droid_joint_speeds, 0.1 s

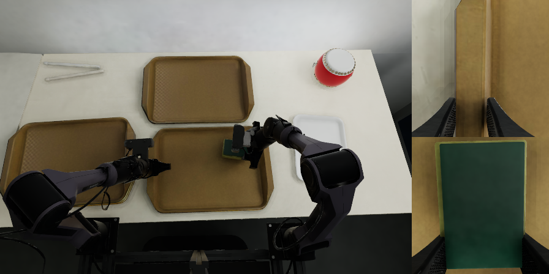R joints 8 109 -52 26 35 -90, 295 -169 38, 4 25 -97, 100 -10 1, 56. L joints -42 92 -29 30 17 -72, 220 163 38, 30 -7 -95, 7 -99 10, 27. Camera -12 -13 942, 36 -1 -93, 3 -100 2

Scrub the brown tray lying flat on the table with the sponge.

[-0.23, 0.31, -0.46, -0.15, 0.15, 0.09, 0.85, -0.01, 0.00, 0.00, 0.01, 0.00, -0.02, 1.00]
